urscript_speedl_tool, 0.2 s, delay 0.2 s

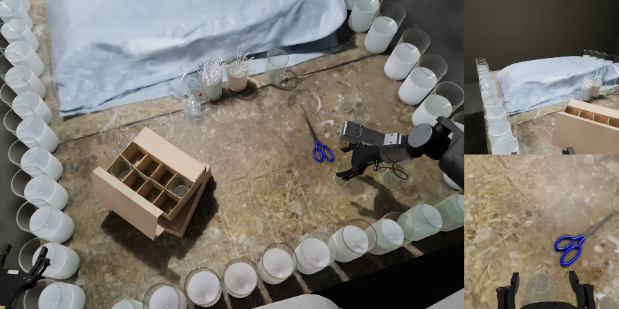R 311 985 402, -48 86 15, 30 0 95, 70. L -426 800 127, 9 26 96, 100 0 -9, 70. Camera 1093, 0 92 40, 100 0 0

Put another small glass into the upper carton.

speedl(in_tool([-0.018, -0.004, -0.003, 0.02, -0.05, -0.03]), a=5) # right
rq_move(0) # right
speedl(in_tool([0.000, 0.000, 0.000, 0.00, 0.00, 0.00]), a=5) # left
rq_move(0) # left
